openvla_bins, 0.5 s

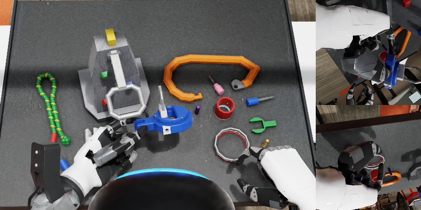R 150 124 819, -70 8 71, -8 -100 3, 24, tips 5 82 182, -5 123 179, -14 82 116, -32 84 115, -51 89 116. L -27 34 786, 83 -55 -8, 15 36 -92, 25, tips -2 -78 183, -12 -121 179, -21 -81 116, -38 -83 114, -56 -87 113. Camera 861, 3 -42 -91

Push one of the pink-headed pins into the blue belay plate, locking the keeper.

141 133 134 147 163 69 74 128 128 128 128 128 128 128 128 128 128 128 128 128 128 128 128 128 128 128 128 127 0 128 128 128 128 128 128 128 128 128 128 128 128 128 128 128
